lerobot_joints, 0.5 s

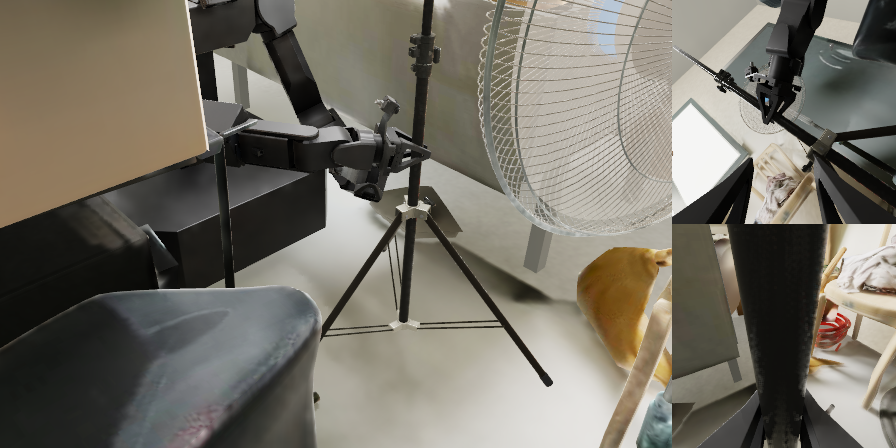R joints -76 10 70 -42 -69 29 11, 691 57 -195, 51 84 -16, 85 -52 0, 21. L joints 20 -13 -28 69 -34 34 39, 519 104 -337, 60 -50 62, 26 -61 -75, 48. Camera 1401 -813 394, -61 55 -56, 67 74 0
{"right_j1.pos": -76.3, "right_j2.pos": 10.0, "right_j3.pos": 69.6, "right_j4.pos": -41.8, "right_j5.pos": -69.0, "right_j6.pos": 29.5, "right_j7.pos": 11.3, "right_grip.pos": 21, "left_j1.pos": 20.1, "left_j2.pos": -12.7, "left_j3.pos": -27.9, "left_j4.pos": 68.6, "left_j5.pos": -34.2, "left_j6.pos": 33.9, "left_j7.pos": 39.1, "left_grip.pos": 48}

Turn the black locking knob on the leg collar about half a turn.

{"right_j1.pos": -75.0, "right_j2.pos": 0.2, "right_j3.pos": 69.8, "right_j4.pos": -40.7, "right_j5.pos": -65.2, "right_j6.pos": 10.2, "right_j7.pos": 10.1, "right_grip.pos": 0, "left_j1.pos": 17.5, "left_j2.pos": -12.4, "left_j3.pos": -26.7, "left_j4.pos": 72.1, "left_j5.pos": -37.7, "left_j6.pos": 37.0, "left_j7.pos": 32.4, "left_grip.pos": 48}
